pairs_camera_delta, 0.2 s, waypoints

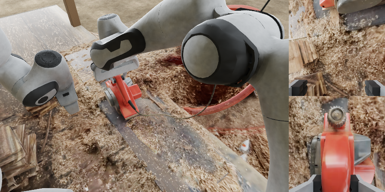R -118 -77 839, 4 70 71, 89 -35 30, 32. L -328 1 784, -18 39 90, 49 83 -26, 78. Camera 725, -3 -69 -72

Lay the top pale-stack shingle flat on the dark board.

R: position x=-1 y=-2 z=+2 rotation rx=+0.5 ry=-0.2 rz=+0.7 grip=+17 | L: position x=+0 y=+0 z=+0 grip=+1
